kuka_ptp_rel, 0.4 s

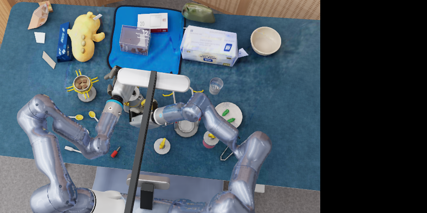R joints 60 -110 76 -86 74 66 57, 394 50 130, 82 -9 -57, -43 56 -71, 39, tips -17 97 122, -32 132 138, -27 82 75, -44 82 67, -61 88 57. L joints -67 -82 -15 -122 13 89 121, 444 174 180, 20 28 -94, 83 -56 1, 28, tips 32 94 114, 58 124 134, 54 83 87, 90 89 99, 80 91 59. Camera -82 -48 1505, 32 3 -95, 11 -99 0

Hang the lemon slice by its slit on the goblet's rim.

R: PTP_REL {A1 -4.53, A2 -3.63, A3 -1.13, A4 -1.87, A5 -4.18, A6 -4.96, A7 2.55}
R: GRIP(0.0)
L: GRIP(33.7)
